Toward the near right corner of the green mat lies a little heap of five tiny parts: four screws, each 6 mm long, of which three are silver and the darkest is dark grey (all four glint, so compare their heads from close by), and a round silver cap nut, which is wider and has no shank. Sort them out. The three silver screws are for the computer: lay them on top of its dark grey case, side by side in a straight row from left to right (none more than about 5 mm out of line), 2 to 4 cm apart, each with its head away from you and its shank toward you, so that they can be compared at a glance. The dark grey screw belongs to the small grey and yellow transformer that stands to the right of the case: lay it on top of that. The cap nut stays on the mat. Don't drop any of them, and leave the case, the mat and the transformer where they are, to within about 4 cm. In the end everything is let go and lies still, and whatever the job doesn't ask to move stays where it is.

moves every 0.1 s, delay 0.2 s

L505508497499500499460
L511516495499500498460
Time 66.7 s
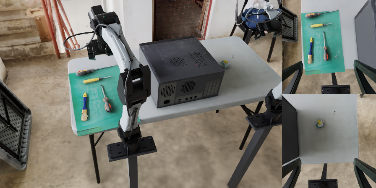C543 R650655513491590543598500521098 L460652467489587548597499524098

L519527490496500496460
L524529487495500495465
L520522489496499496475
L518525490495498496492
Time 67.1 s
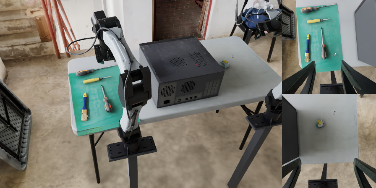C543 R650655513491590543598500521098 L463659465492589544597497523041

L518530490494498497500
L520536488492498496500
L514525491495497497500
L511525492495497498500
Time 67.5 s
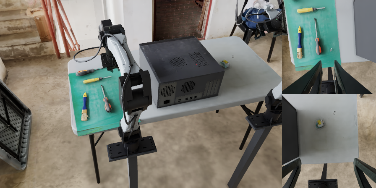C543 R650655513491590543598500521098 L470669462497593537598495522025

L511529493495497498500
L514537490492497498500
L510527492494497498500
L507527494494497499500
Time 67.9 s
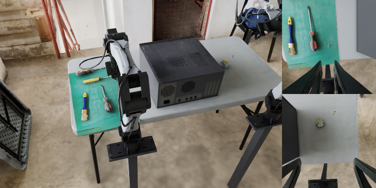C543 R650655513491590543598500521098 L474679460499596529597494522025

L506531496493497500500
L508541494490498499500
L506532495492498499500
L503532496492497500500
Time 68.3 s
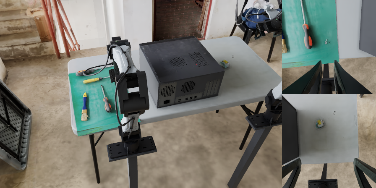C543 R650655513491590543598500521098 L477689458500598522597494523025

L502535497492498500500
L502543496490498500500
L502534496491498500500
L501528497493498501500
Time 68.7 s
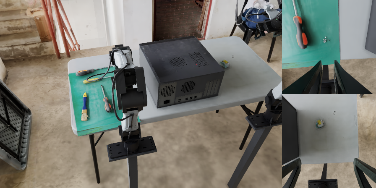C543 R650655513491590543598500521098 L478700457501599513597496525025

L501524499494499501500
L500526496493499500500
L501525494492499500500
L501520494494499500500
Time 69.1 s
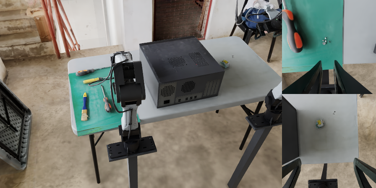C543 R650655513491590543598500521098 L478710458500600507597498525025

L501513494495499501500
L501511494496499500500
L501511493496499500500
L502513491495499500500
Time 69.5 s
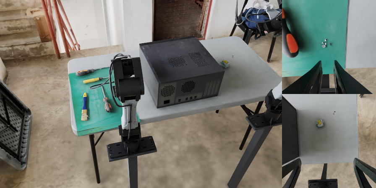C543 R650655513491590543598500521098 L478715458500600504597499525025

L502513491495499500500
L502513491495499500500
L502511491495499500500
L502508491495499500500
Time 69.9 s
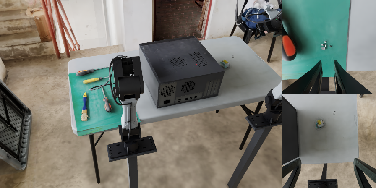C543 R650655513491590543598500521098 L478718458500600503597499525025

L502506491495499500500
L502504491496499500500
L502504490495499500500
L502504490495499500500
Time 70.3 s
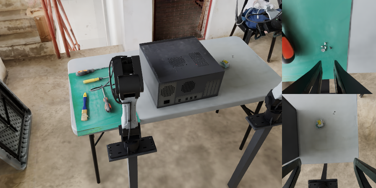C543 R650655513491590543598500521098 L478719459500600503597499525025

L502504489495499500500
L502503490496499500500
L501502491496499500500
L501500494
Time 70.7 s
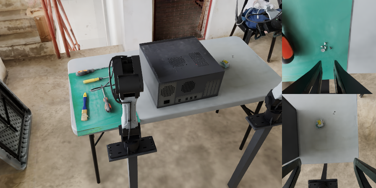C543 R650655513491590543598500521098 L478720458500600502597500526025

L500500496
hold
hold
hold
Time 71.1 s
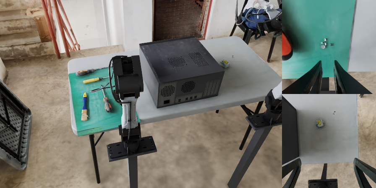C543 R650655513491590543598500521098 L479720456500600499596500526025

hold
hold
L497498509501505500486
L495496516501509500486
L494495517501510500493
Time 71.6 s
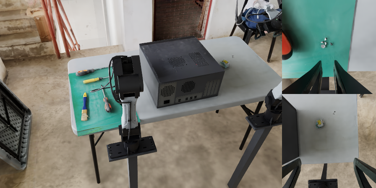C543 R650655513491590543598500521098 L479720456500600498596500526021

L493494520502512500500
L493495517502514500500
L493496516502514500500
L493496515502513500500
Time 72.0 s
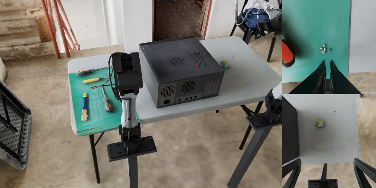C543 R650655513491590543598500521098 L478720460500600497598500518011

L494495513502511500500
L494498512502509500500
L495501511502508500500
L494503510502508500500
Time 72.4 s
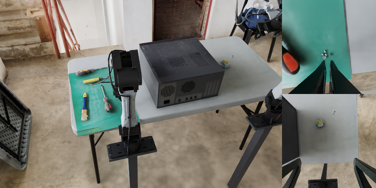C543 R650655513491590543598500521098 L477720463500600497600500507011

L495502511503507500500
L495499512504505500500
L495497512504503500500
L496496511504502500500
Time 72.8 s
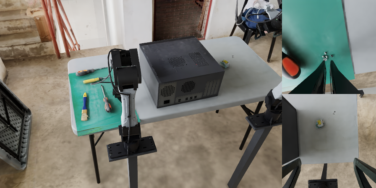C543 R650655513491590543598500521098 L477722463500600495600500501011

L496496511504501500500
L496496510504501500500
L497497509504501500500
L498498506
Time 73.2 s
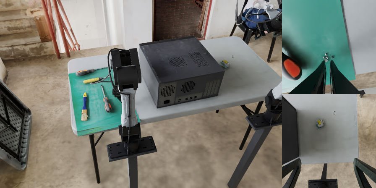C543 R650655513491590543598500521098 L476722464500600496600500499011

L499499503
hold
hold
hold
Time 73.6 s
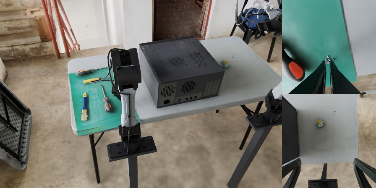C543 R650655513491590543598500521098 L475721466500600499600500498011

hold
L501505500500501500500
L501509500500503500500
L502511500500503500500
L502514497499503500500
L503516495498503500500
L504516494497504500500
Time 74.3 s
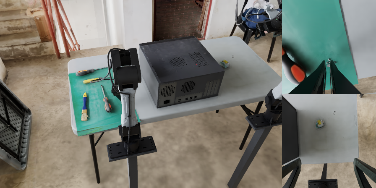C543 R650655513491590543598500521098 L475722468499600501600501497011

L504515494497504500500
L503513494497503500500
L503512493498503500500
L503511493497502500500
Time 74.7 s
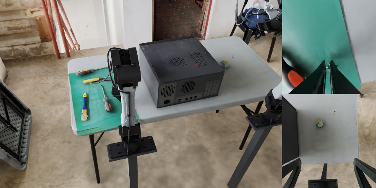C543 R650655513491590543598500521098 L475725468499600501600501495011

L503509492497502500500
L503508493497502500500
L503507492497501500500
L503507492497501500500
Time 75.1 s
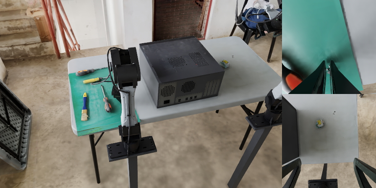C543 R650655513491590543598500521098 L475726468499600501600501493011

L503507492497501500500
L503506493
L502503496
L501501498
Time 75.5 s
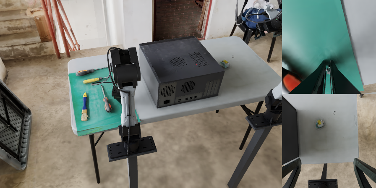C543 R650655513491590543598500521098 L475727467500600500600500493011

L501501498
L501501498
L501500498
L501499498
L501499498499501499495
L501499498500501499495
L500499498500500500495
L500499498
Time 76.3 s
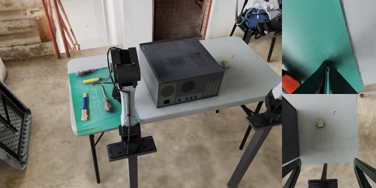C543 R650655513491590543598500521098 L475728467500600499600500492006

L500499498
L500499498
L500493501500500500507
L500488504
L500476504
L499465505
L499459505
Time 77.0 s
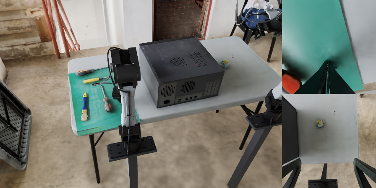C543 R650655513491590543598500521098 L476727466500600498600500492004

L500457503
L500469500
L501481498
L501490497
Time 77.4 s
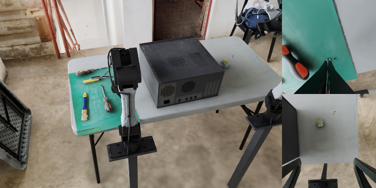C543 R650655513491590543598500521098 L475717468500600500600500492004

L500491500
L500491502
L500491503
L499492504
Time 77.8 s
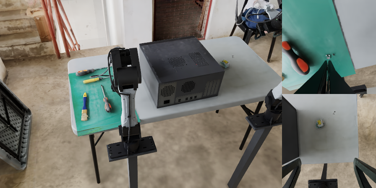C543 R650655513491590543598500521098 L475716467500600497600499492004

L499493504
L500496503
hold
hold
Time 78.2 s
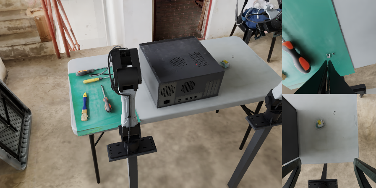C543 R650655513491590543598500521098 L475714467500600499600500492004

hold
L503491501500498500500
L505482502500496500500
L509467502500493500500
L513457500499490500500
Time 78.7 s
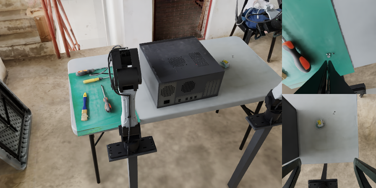C543 R650655513491590543598500521098 L476712468500600499600500492004

L520448498498486499500
L525444495497484499500
L534446493495482499500
L540450492494481499500
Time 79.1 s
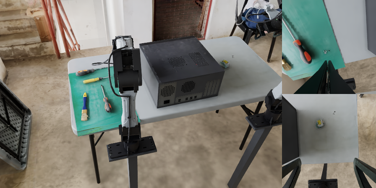C543 R650655513491590543598500521098 L480697472499600503600501498004

L542466492494481499500
L540482493493482498500
L537495495493482498500
L524501498494485499500
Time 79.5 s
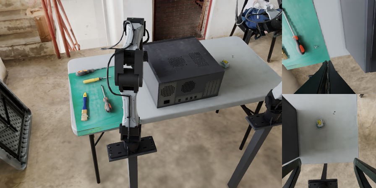C543 R650655513491590543598500521098 L494678473500600508600499509004

L526504502496486499500
L531506504496486499500
L541507508497486499500
L530508507497489499500
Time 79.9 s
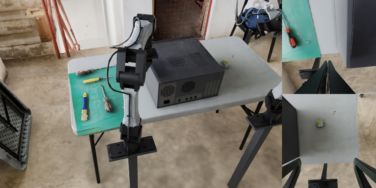C543 R650655513491590543598500521098 L504676473501600506598498520004

L527509507497488499500
L525509507498488499500
L527509508498488499500
L527510507498490499500
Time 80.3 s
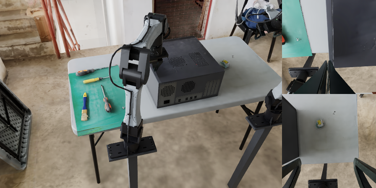C543 R650655513491590543598500521098 L515676474502600505596497527004

L516509507498492500500
L512512506497492500500
L510515506496493501500
L510517505496494501500
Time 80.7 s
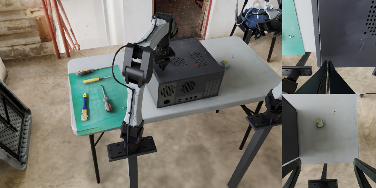C543 R650655513491590543598500521098 L522676475502600506594496533004

L510517506496495501500
L509515506497496501500
L507516506496496501500
L506517506496497502500
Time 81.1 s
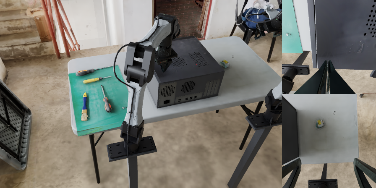C543 R650655513491590543598500521098 L524678475501600503593497537004

L504517505496498502500
L504514505496498501500
L503512504497498501500
L503511504498498501500
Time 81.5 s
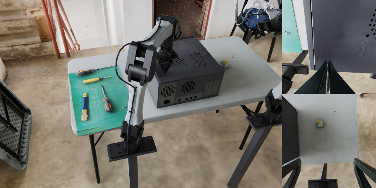C543 R650655513491590543598500521098 L525680475500600501592499538004

L502510504
L502510504
L502510504
L502509503
L501507502
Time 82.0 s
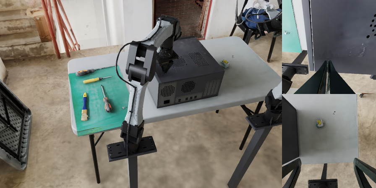C543 R650655513491590543598500521098 L525681476500600500592500539004

L501504501
L500502499
L499502499
L499502498
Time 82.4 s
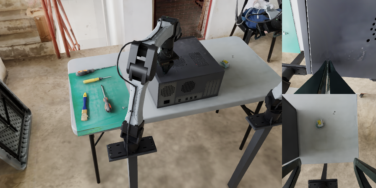C543 R650655513491590543598500521098 L526682477500600500592500540004

L499502498
hold
hold
hold
hold
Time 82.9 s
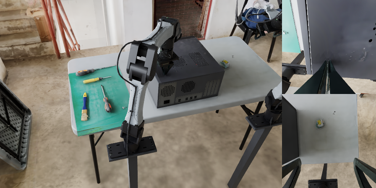C543 R650655513491590543598500521098 L526683476499600499592501540004

L500502500
L500505500
L500505500
L501504501
L501502502
L501502502
L501502501
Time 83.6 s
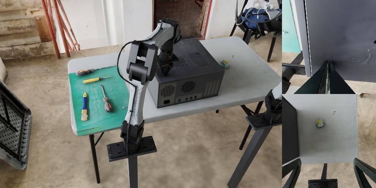C543 R650655513491590543598500521098 L525685476499600498592502540004

L501501501
L501501502
L501501502
L501501502
L501501501
L501501502
L501502502
L501500501
L500499501
L500499501501500499514
L500499501501500499509
L501499502
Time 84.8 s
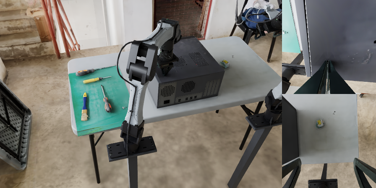C543 R650655513491590543598500521098 L525685476499600498592502540006

L501499502
hold
hold
hold
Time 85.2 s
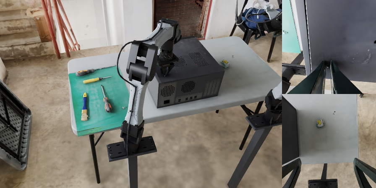C543 R650655513491590543598500521098 L525685476499600498592502540013

L501496502
L501494503
L501489503
L501484504502500499500
L501486502
L499492498
L497497496
L497498496
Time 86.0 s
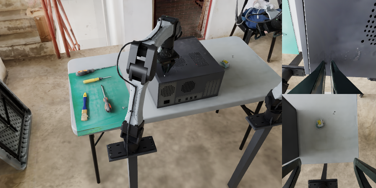C543 R650655513491590543598500521098 L527682478501600502592498540013

L497497497
L498498497
L499499498
hold
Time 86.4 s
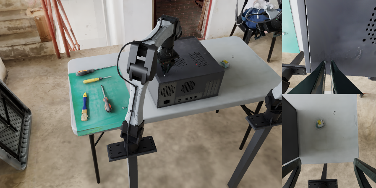C543 R650655513491590543598500521098 L526681477501600501592499540013

hold
hold
hold
L494494499503499499509
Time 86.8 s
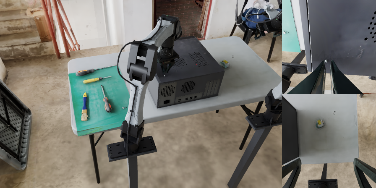C543 R650655513491590543598500521098 L526681476500600499592500540013

L487488498505498498509
L474488493504495498505
L461488488504493499500
L463489488503493499500
L463493488503494499495
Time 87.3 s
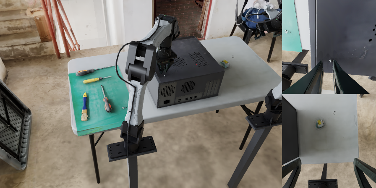C543 R650655513491590543598500521098 L522680475500600500590500543021

L462497487501494500495
L457500485500494500494
L469498490502496500494
L471505489502496500495
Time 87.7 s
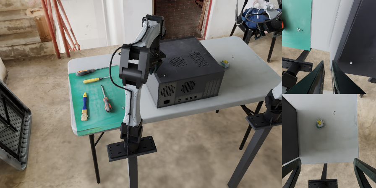C543 R650655513491590543598500521098 L509679472500600499585500552016

L471512488501496500500
L465519487501494500500
L473512494503496500500
L479517497505496500500
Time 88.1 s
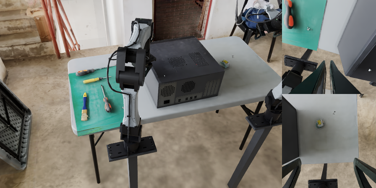C543 R650655513491590543598500521098 L498682468500600496581503558011

L482524499506496500500
L479533496505494500500
L482523501506495500500
L486525505507495500500
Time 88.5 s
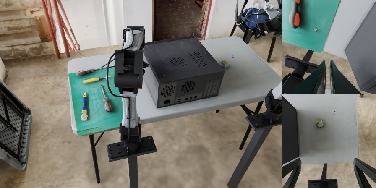C543 R650655513491590543598500521098 L490690464500600494577504564011

L488529506508495500500
L486537502506493500500
L489527504506494501500
L491527508508494501500
